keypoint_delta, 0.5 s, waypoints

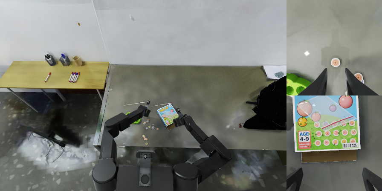R 277 1218 556, -18 90 39, 92 1 40, 85. L -7 1282 661, 12 96 24, 89 0 -45, 25. Camera 1330, -2 83 56, 100 2 0

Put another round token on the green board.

R500500500496500498504500502 L501523500504501499496500504
